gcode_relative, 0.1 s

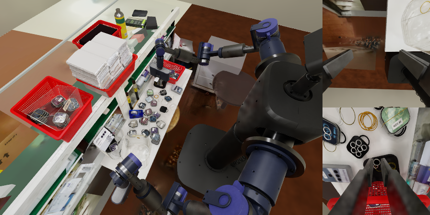R 577 -257 63, 3 1 -100, 99 -11 2, 15. L 412 474 121, 1 0 -100, -1 -100 0, 90. Camera 235 488 1030, 21 -48 -85, -92 -40 0

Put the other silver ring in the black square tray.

T1 G91 G1 X6.5 Y-9.0 Z-4.9 A-0.4 B-0.3 C6.0 S10.1
